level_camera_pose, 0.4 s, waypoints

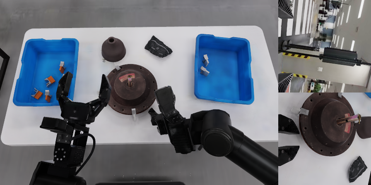R 69 767 239, -19 82 54, 94 -2 35, 25. L -151 549 300, 13 -13 98, 98 -15 -15, 104. Camera 864, 0 93 38, 100 0 0
R517692310481582554594498535025 L462637325513487598598485485104

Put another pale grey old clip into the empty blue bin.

R500696298488582556598500521025
